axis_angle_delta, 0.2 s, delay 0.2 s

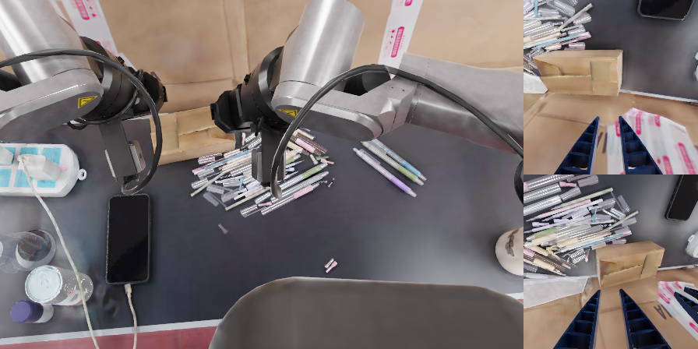R 432 76 141, 18 35 -92, -27 92 29, 24. L 444 229 141, 25 -8 -96, -22 97 -14, 24. Camera 131 22 797, 30 1 -95, 4 -100 0

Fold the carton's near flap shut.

done
